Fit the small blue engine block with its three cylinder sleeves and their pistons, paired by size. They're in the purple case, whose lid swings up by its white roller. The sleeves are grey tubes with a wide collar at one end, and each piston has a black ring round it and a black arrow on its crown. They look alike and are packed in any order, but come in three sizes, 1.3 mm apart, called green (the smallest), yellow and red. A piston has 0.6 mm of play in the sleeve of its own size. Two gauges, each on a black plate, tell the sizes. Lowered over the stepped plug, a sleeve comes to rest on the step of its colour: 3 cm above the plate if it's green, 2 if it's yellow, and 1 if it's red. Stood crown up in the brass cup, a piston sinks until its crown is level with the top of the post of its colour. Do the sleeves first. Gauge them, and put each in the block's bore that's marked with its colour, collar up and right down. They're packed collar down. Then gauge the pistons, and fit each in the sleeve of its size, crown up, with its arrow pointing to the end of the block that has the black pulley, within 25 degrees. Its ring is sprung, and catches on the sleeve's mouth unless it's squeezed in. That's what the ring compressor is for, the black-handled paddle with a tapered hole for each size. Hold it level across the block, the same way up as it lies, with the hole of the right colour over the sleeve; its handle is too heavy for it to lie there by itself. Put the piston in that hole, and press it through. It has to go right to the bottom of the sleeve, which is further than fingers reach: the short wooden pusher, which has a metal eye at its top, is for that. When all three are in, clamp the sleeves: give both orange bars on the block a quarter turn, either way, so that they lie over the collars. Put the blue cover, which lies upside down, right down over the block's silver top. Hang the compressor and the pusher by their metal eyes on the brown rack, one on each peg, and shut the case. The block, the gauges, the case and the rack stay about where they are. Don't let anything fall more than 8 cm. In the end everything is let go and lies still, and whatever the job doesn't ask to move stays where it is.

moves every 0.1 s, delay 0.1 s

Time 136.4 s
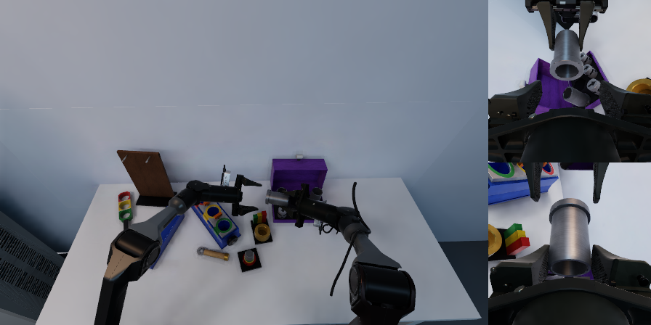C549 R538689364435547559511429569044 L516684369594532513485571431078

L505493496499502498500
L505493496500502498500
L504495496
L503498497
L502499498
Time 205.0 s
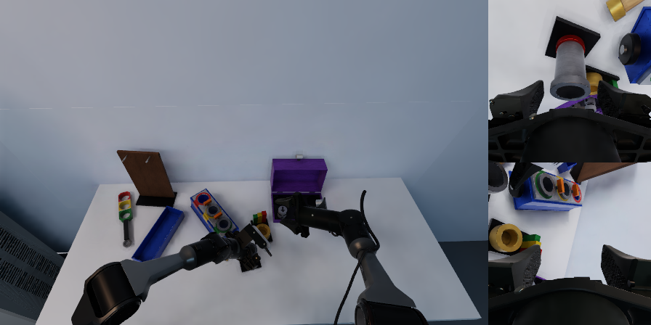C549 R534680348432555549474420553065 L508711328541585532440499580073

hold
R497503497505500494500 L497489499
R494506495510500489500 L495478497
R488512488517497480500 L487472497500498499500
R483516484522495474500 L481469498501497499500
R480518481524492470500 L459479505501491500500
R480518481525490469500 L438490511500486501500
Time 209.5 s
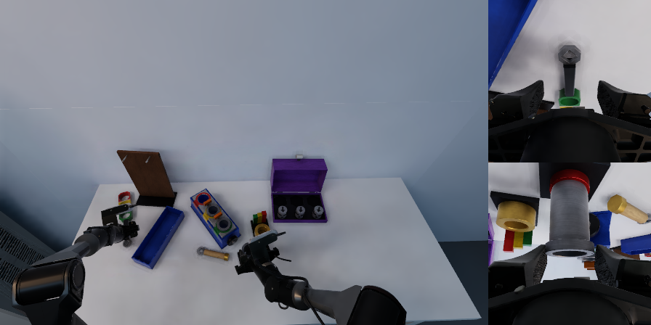C549 R508704333469559575408502460051 L391720350482587545406499465073

R498475501
R498468501
R497464501
R489462511502493507490
R480461521502487511490
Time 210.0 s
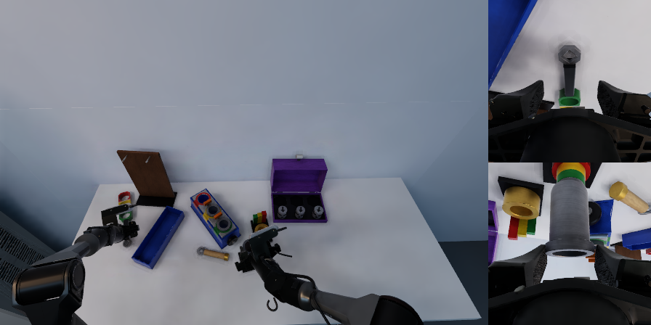C549 R508696334469560574409503459051 L391720350482587545406499465073

R467461538500480511490
R456459551499475508490
R451466557496474502490
R452474557493476497490
R454481557492482492490
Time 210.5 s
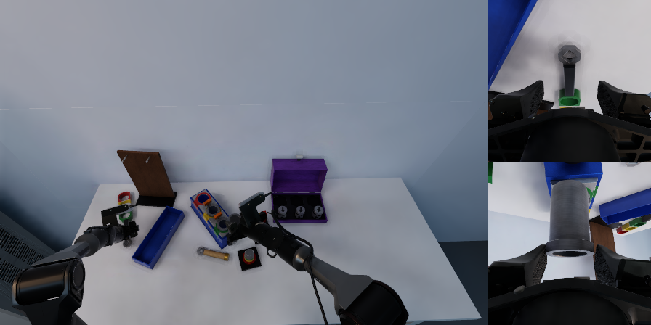C549 R493685353446558561422494437051 L391720350482587545406499465073

R457483557494486490490
R456485557496494491490
R457487558499500491490
R456492553500507496490
R455496548501512499490
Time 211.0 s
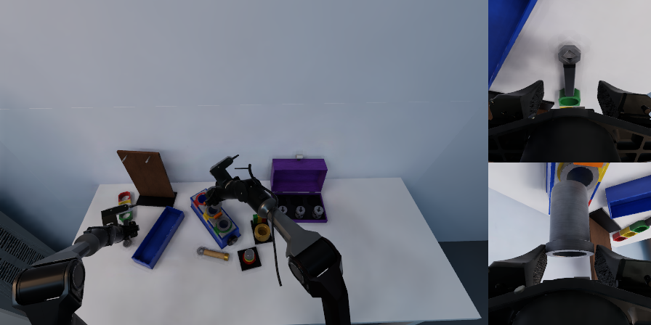C549 R473682380448569550430499429051 L391720350482587545406499465073

R464504531500512501490
R476510518500511501490
R488510505500506501490
R496508500500503501490
R498501498
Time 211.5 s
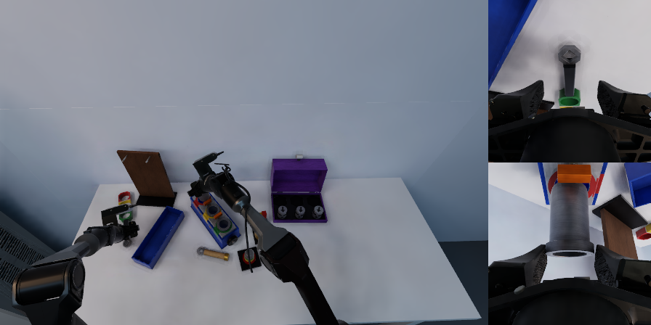C549 R462690390456571556421500438051 L391720350482587545406499465073

R497491499503500502490
R497488499502500502490
R498488498
R498488498
R498488499
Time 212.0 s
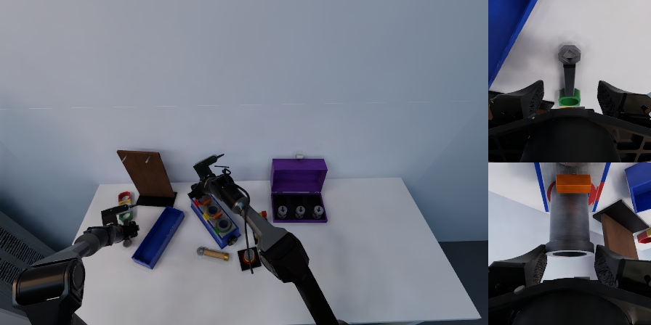C549 R462692390456570556421500439051 L391720350482587545406499465073

R498489499
R498489499
R498490499
R499491499
R499493499
R500496500
hold
